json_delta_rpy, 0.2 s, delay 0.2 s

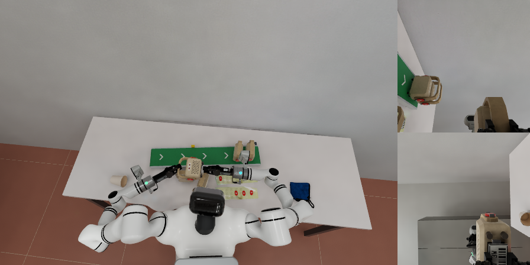R 282 -4 306, 9 100 0, -2 0 -100, 25. L 293 128 307, 50 -87 0, 2 1 100, 22. Camera -120 2 1398, 49 2 -87, 1 -100 -2

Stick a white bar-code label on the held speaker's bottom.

{"right": {"position": {"x": -0.4, "y": 2.0, "z": -0.1}, "grip": 0.29}, "left": {"grip": 0.01}}
